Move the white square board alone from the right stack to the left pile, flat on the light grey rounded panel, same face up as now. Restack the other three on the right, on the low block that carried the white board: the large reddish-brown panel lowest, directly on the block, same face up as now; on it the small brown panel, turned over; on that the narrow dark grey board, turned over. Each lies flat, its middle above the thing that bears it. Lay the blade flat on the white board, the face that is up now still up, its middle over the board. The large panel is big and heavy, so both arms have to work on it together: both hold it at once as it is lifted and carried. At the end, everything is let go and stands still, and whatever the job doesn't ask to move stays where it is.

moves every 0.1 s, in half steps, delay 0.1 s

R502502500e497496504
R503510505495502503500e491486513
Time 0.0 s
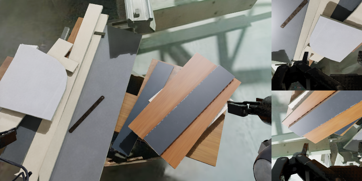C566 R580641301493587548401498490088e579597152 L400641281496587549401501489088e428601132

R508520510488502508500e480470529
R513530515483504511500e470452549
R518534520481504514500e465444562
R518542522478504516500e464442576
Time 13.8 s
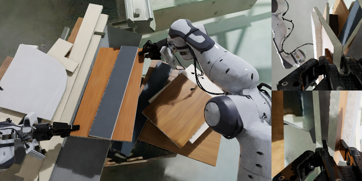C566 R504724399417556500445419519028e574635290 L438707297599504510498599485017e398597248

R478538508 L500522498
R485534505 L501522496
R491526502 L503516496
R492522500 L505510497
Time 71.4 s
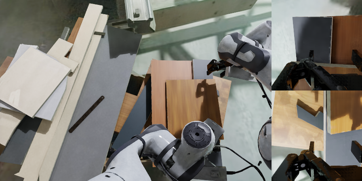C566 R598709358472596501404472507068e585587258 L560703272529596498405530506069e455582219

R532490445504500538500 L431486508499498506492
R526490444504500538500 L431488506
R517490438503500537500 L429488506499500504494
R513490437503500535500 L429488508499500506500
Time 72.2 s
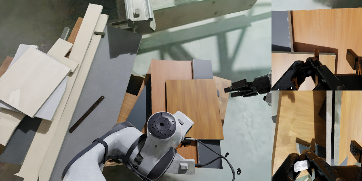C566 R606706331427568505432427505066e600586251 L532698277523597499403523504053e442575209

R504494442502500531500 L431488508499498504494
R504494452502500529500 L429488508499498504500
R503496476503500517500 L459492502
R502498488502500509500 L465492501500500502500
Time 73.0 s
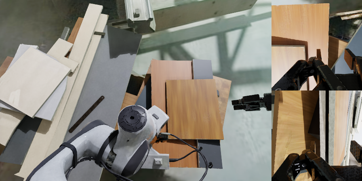C566 R607705319414551506450414504066e606588250 L513694280519598500402519503047e434572202

L480498500500498502500
L475494501
L480494498
L482496498
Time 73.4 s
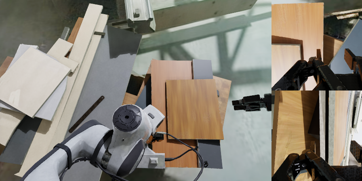C566 R607705319414550506450414504066e606589250 L510694281518598500402518502047e433572200

L486498499
L488498498
L486498497
L484496499
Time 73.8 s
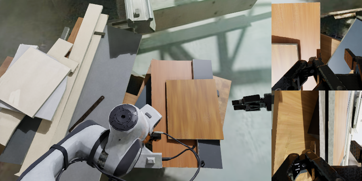C566 R607705320414550506450414504066e607589250 L507694281518598500402518502047e432572199

L488496498
L497498495
L499500496
L499500496
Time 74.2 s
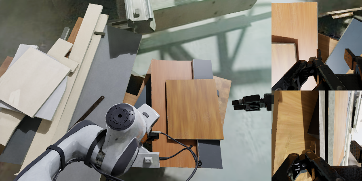C566 R607705320414550506450413504066e607589250 L506694281518598500402518502047e431572199

L499500496
L499500496
hold
hold
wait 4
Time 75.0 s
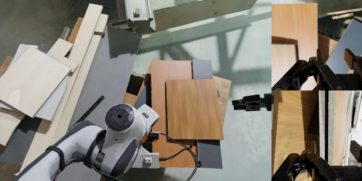C566 R607705320414550506450413504066e607589251 L506694281518598500402518502047e431572198

hold
R496502499499500504500 L495502503500502502500
R494506501500500510500 L488504508
R488516500502500519500 L472510517500508502500
R484522499503500525500 L462514525502512502500
R478528498502500531500 L451520531502512502500
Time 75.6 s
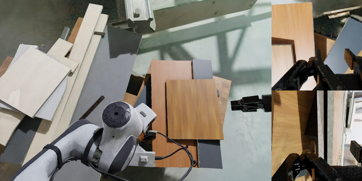C566 R604707319408539507461408503066e611594254 L501695283517599499402517507047e431572200

R475530501503498533500 L448520534502514502500
R469528502504498529500 L444522535502516502500
R465524503503500525500 L446522536504516503500
R454514503501500515500 L448522536504514503500
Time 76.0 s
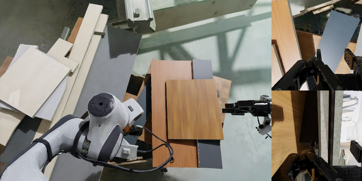C566 R597713319402517507483401501066e618604261 L489699290515599498403515519047e431572203

R450510504500500508500 L446522536502514502500
R454508503 L444522535502516502500
R461508502 L446520536502516502500
R477504501 L446522534503514505500
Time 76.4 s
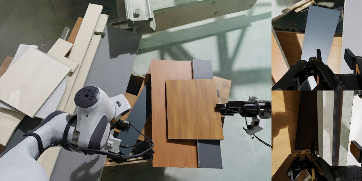C566 R588715320401513507487401501066e618606263 L478703296514599497406514530047e431573207

R488502500 L443522537504514503500
R494502499500500498460 L446522536502516502500
R494502499500500498460 L446522536502516502500
R496502499500500498460 L448522536502516502500
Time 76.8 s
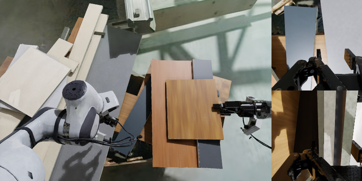C566 R586715320401513507487401501053e617606263 L466708303512599497409512541047e431574212

R498500500500500498460 L446522536502514502500
R498500500500500498460 L444522535502514502500
R498502500500500498466 L446522536502516502500
R498502500500500498468 L446524536504516503500
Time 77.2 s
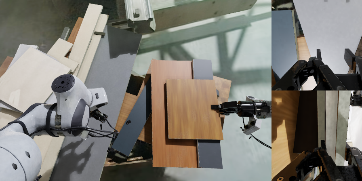C566 R587715320401513507487401501032e617605263 L455712310510599497415510551047e431576219

R496502499500500498468 L446526536503514505500
R496492499500500502468 L446528534501514504500
R496482499499500504490 L452526533502514502500
R496482499 L467516524502508500500
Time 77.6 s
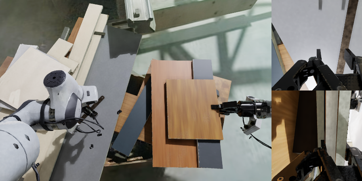C566 R586714320401512507488401501031e617605263 L443717317507600498420507560047e430578225

R498470500500500508470 L476512518502506500500
R496456499500500512470 L481512514500508502500
R496450499501500515470 L474516517500506502500
R500462500500500510490 L483510511
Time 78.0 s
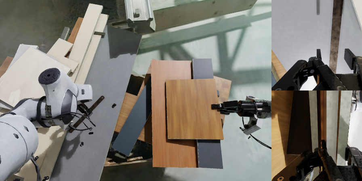C566 R586711320401509507491400501031e617605262 L438719319507600498423507564047e430579229

R498460500502500511490 L494504507
R498460500502500511490 L497502505500502500500
R498456500501500513490 L495504505
R498458500500500512490 L495504505
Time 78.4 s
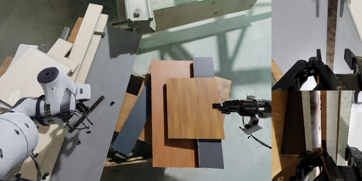C566 R586708320400506507494400500031e617604261 L437720320507600498424507564047e430580230

R498460500500500510490 L495504505500502500500
R498460502500500510490 L495504505
R498462502500500510490 L495504505
R498468500500500508490 L497504504
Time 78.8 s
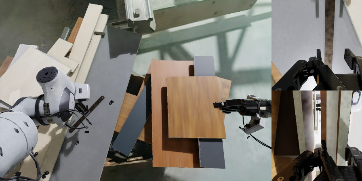C566 R586705320400503507497400501031e618604261 L436720321507600498424507565047e430580231

R500476500501500506490 L500502502
R498476500501500506490 L500502502
R498476500501500506490
R498476500501500506490
R500476500501500506490
R500476500501500506490
R500482500
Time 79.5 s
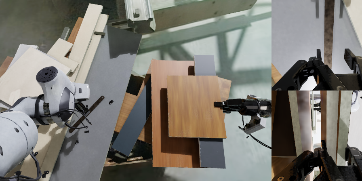C566 R586704320400501507499400500031e618604261 L436720321507600498424507565047e430580231

R498486500
R498486500
R500488500
R500490500
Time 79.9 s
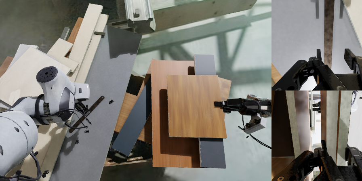C566 R585703320400501507499400500031e618603261 L436720321507600498424507565047e430580231

R500490500
R500492498
R500496498
hold
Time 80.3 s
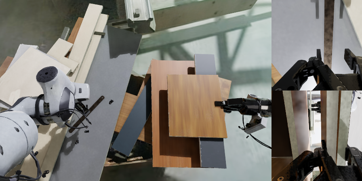C566 R586702320400500507500400500031e617602260 L436720321507600498424507565047e430581232

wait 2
R503492505501502496490 L500508500
R504486509500504492490 L502514500
R508472520497510483490 L502528500
R509464526496514479490 L502534500
R511454535495520473490 L502540500
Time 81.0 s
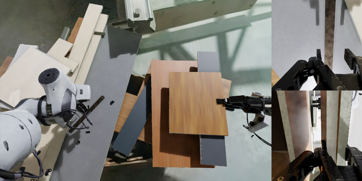C566 R587697324401510513490401502031e612595255 L437725321507600497424507565047e431582234

R512450539494522470490 L504540501
R516448540492522468490 L504532501
R516448540492522468490 L502526502
R516452540490522467490 L500518500
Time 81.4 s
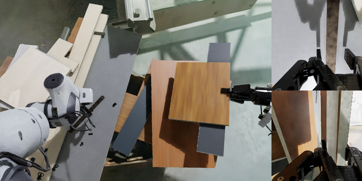C566 R590686331409533526469406510031e600583243 L437733321507600497424507565047e432585239

R518452541490524469490 L500518500
R518452541490522469490 L502512500502502500460
R521454539488522469490 L502508500502502500460
R521456537486524469490 L500502500500500500460
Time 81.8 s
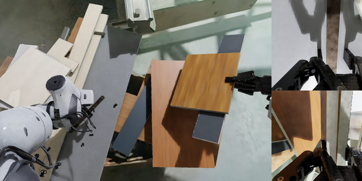C566 R593677338422551535454414523031e590576232 L437735321506600498425506566039e432587241

R521456539486524469490 L498502498500498500465
R523456537486522469490 L496504497500500500474
R525456538484522468490 L498504498500500500479
R523458537484524470490 L498504498500500500479
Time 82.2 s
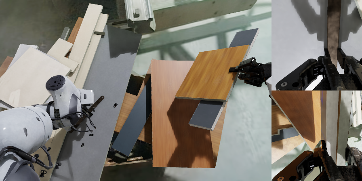C566 R596668344443573537441432543031e582573223 L438735321507600498425506565021e432586241

R523458537484524470490 L498504498500500502479
R521460535483522472490 L498498498
R524460533481522472490 L498494498
R524462532481522472490 L498484498
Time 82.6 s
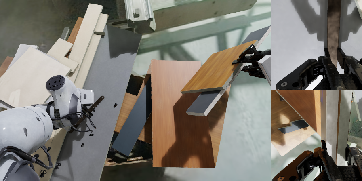C566 R598662348463587531439452563031e579572221 L438735321507600498425506565021e432586240

R522464533481522472490 L498476498
R518470532481522476490 L496464497
R518472532481520476490 L495460497
R517474528480520478490 L492450498
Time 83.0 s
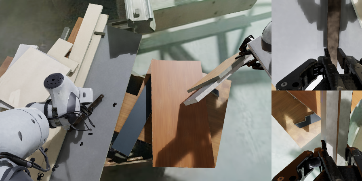C566 R600659350483597518444475579031e579573225 L437729321507600498425506566021e431584237

R513474527480520478490 L490446500
R511478525481522482490 L483444505
R509480524481524482490 L478446506
R508486522482524486490 L471450510
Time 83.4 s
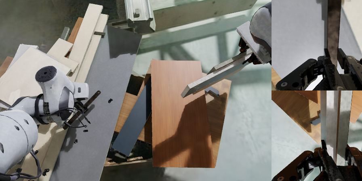C566 R601658350495600503456495590031e581575232 L435719323507600499425506566021e430581231

R506488522482526486490 L467452514
R504490521484526490490 L458460518
R505492517484526490490 L455468519
R503494515483528492490 L450478522
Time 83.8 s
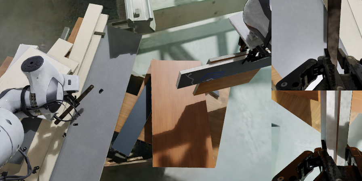C566 R602658350501599483480516597031e584579243 L426710327506600499425506565021e427579229

R503498513483528492490 L448484524499500504490
R501502513482526496490 L443492527
R501502513482526496490 L443494527
R500504510482528498490 L441496529500500502490
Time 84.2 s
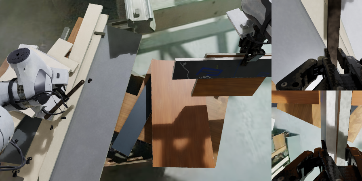C566 R601660348498594467503533594031e588585253 L414708332505600499424504565021e425581232

R496506509482528500490 L443496531499500504490
R495512505483528503490 L445496530
R497514504483528505490 L441496529
R496516501483528505490 L439496528500500502490
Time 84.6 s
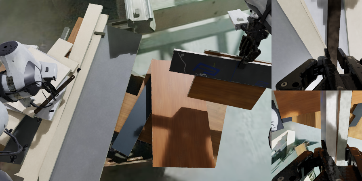C566 R600663346487588453523548584031e591592263 L402707339503600499424503565021e423584238

R494516501482528507490 L443496529
R492520498482528509490 L447498530499500504490
R493520496484530509490 L443500529
R493522494483530511490 L441500531
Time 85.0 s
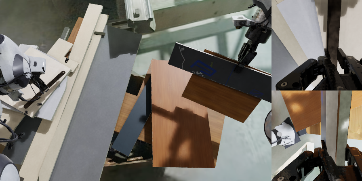C566 R599667343473579445536561571031e595598268 L391707344501600499424501565021e421587243

R491524494485530511490 L441500531500500502490
R489528492485530513490 L443500531
R489532492487530514490 L445500530500502502490
R488530489487530516490 L448500526
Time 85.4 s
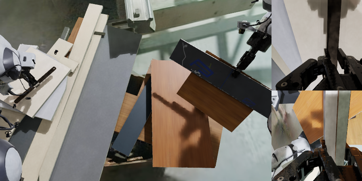C566 R597673339451566444544575549031e600601269 L377708352499600499424500566021e417593249

R488532489487532516490 L452500525498500502490
R488534487489532516490 L463500519
R486536487490532516490 L470498518
R486536487490532518490 L478496510
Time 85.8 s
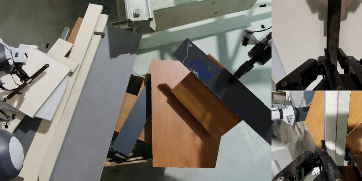C566 R595680334431553451544585530031e605601267 L369709356499600499424500566021e414598254

R485534485490532518490 L484496507500500502490
R487536485492532519490 L495498503
R487538483494534519490
R485536483496534522490 L498496500
